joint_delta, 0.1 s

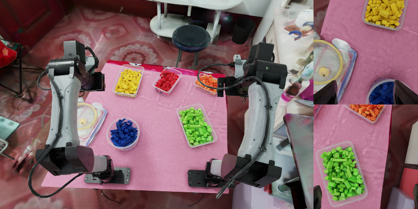R joints -14 76 97 -85 -7 -12, 268 -273 302, 45 1 -89, 1 -100 -1, 98. L joints 8 78 93 -79 3 3, 291 263 283, 45 2 -89, 7 -100 2, 60. Camera -153 -13 860, 53 4 -85, 4 -100 -2

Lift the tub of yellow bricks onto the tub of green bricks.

L444543469546432311499
